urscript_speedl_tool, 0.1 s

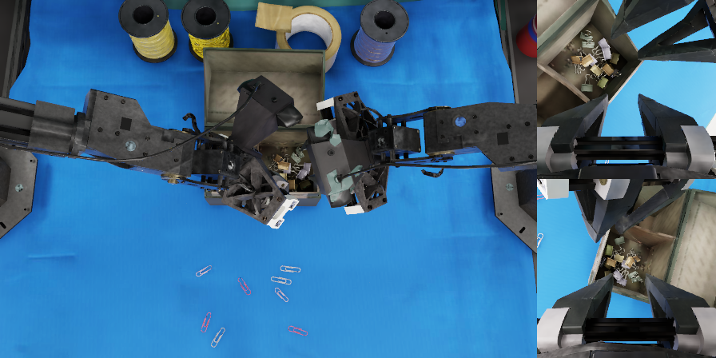R 75 652 176, -59 81 6, -28 -27 92, 33. L 23 663 141, 53 85 1, 63 -39 -68, 34. Camera 781, 2 97 23, 100 -2 0

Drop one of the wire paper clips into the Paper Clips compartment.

speedl(in_tool([0.027, -0.080, 0.006, -0.06, -0.11, 0.26]), a=5) # right
rq_move(115) # right
speedl(in_tool([-0.091, 0.029, -0.015, 0.12, -0.13, -0.12]), a=5) # left
rq_move(116) # left
